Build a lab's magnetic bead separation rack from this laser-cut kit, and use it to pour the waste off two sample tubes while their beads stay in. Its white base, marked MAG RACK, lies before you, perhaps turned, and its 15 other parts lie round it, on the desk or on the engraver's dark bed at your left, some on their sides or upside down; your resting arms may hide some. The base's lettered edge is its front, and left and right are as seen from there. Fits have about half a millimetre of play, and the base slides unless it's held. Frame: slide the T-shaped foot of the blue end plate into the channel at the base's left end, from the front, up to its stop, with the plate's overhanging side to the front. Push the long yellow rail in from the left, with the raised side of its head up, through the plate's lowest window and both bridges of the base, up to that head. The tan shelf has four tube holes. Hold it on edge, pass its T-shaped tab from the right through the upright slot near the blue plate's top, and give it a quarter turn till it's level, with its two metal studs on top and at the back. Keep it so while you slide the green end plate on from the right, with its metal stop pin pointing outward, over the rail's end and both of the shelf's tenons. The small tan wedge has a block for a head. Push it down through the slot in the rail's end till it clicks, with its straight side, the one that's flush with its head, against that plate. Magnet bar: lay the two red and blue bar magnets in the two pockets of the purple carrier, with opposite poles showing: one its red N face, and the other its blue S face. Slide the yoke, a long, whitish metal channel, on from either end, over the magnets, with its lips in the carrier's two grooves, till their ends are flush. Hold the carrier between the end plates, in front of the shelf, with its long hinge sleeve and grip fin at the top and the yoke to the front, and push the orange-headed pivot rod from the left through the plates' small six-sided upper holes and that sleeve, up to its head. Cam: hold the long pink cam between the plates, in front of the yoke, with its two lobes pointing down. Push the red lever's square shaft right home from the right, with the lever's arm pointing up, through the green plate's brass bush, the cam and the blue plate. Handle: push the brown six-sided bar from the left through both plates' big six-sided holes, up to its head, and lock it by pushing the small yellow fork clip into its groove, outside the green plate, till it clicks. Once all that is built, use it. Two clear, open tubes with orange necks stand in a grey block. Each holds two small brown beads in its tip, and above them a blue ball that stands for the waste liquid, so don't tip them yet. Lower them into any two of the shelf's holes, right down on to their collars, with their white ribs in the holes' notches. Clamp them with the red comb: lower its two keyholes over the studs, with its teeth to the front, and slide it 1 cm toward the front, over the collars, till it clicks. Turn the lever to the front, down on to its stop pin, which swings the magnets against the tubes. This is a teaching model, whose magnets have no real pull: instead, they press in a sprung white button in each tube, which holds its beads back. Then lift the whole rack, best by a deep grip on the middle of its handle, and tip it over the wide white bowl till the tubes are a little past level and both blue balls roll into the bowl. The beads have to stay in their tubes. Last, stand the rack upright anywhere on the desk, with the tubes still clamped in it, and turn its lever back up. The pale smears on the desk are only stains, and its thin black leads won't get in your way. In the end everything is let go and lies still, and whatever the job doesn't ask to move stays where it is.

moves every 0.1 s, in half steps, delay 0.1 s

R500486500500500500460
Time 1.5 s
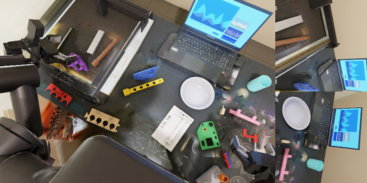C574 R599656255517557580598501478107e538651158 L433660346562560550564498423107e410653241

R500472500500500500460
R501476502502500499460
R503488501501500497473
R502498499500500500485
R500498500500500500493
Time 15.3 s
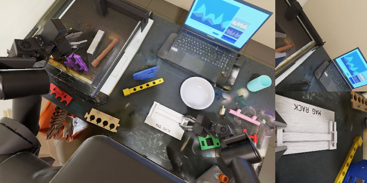C574 R557719273436570530543501590035e586635184 L450640344554558561548538421027e402649242

L496506497517522523500
L494506501519520524500
L496506500519520524500
L496506497518520522500
L496504500518520522500
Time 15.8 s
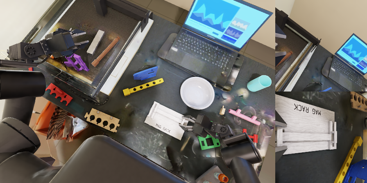C574 R557719273436570530543501590035e586635184 L451639344555557561522560423024e394645239

L496506500518520525500e458470497
L496504500519520524500e459468499
L495504498519520524500
L495506498518520525500
L496504500519520524500
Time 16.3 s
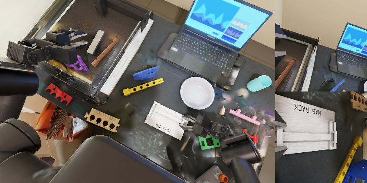C574 R557719273436570530543501590035e586635184 L451639344555557561494575434024e385638238

L496504502519520524500
L494504501519520524500
L496502500519522524500
L496504500519520524500
L496502502519520524500
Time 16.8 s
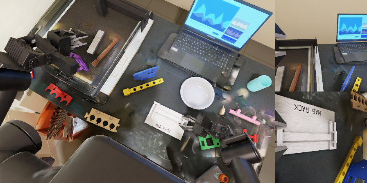C574 R557719273436570530543501590035e586635184 L451640344555557561466582453024e378632240

L496502500519522524500
L496502502519522524500
L496504502519520524500
L496502502519520524500
L496502500519520524500
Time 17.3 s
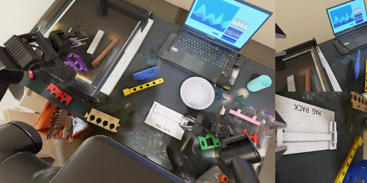C574 R557719273436570530543501590035e586635184 L451640344555558561445579475024e373626243

L496500502519520524500
L498500501518522522500
L498500501511512512500
hold
hold
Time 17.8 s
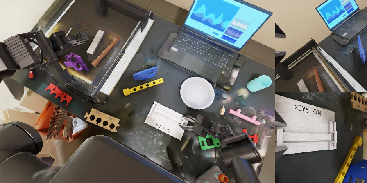C574 R557719273436570530543501590035e586635184 L451640344554558561429570497024e370620246

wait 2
L503502501500502500500e501502502
L513508502503504501500e506508506
L525516505507508501500e513516511
L540522503509514500500e518526517
L552530504510518502500e527534524
